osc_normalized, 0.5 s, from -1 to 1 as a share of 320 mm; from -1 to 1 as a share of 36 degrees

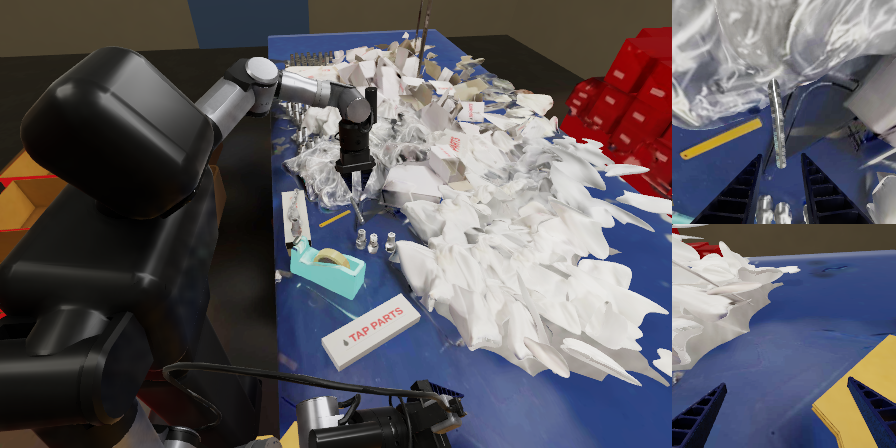R 535 -222 109, 95 15 -27, 15 -99 0, 103. L 405 484 85, 7 -6 -100, 99 16 6, 35. Camera 281 -384 778, 5 71 -70, 100 -6 1

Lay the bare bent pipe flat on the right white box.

[0.000, 0.000, 0.000, 0.000, 0.000, 0.000, -1.00, 0.000, -0.010, -0.159, 0.004, -0.002, 0.051, 0.31]
